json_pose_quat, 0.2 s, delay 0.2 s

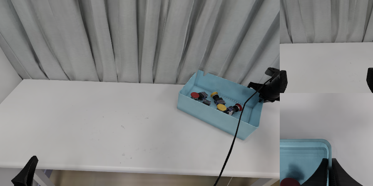R 524 -547 85, 37 -21 -91, -59 -81 -6, 3. L 183 283 198, 99 -4 -13, -4 -100 1, 100. Camera 10 -5 567, 75 -1 -66, 0 -100 2
{"right": {"position": [0.524, -0.547, 0.085], "rotation": [0.040, 0.926, -0.309, 0.213], "gripper": 0.003}, "left": {"position": [0.183, 0.283, 0.198], "rotation": [0.018, 0.752, -0.013, 0.659], "gripper": 0.100}}

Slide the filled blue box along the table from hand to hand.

{"right": {"position": [0.521, -0.534, 0.085], "rotation": [0.040, 0.929, -0.304, 0.209], "gripper": 0.000}, "left": {"gripper": 0.101}}
